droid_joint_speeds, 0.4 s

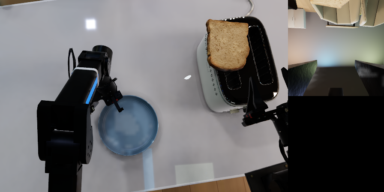R joints 0 10 5 0 0 0, 252 -278 363, 99 -6 -13, 6 100 -4, 70. L joints -22 162 117 -58 12 -123, 377 66 27, -31 -8 -95, -93 -19 32, 5. Camera 223 12 839, 16 -6 -99, -33 -94 0

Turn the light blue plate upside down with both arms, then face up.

[0.00, 0.00, 0.00, 0.00, 0.00, 0.00, 0.17, -0.01, 0.01, 0.02, -0.01, -0.01, -0.01, 0.45]
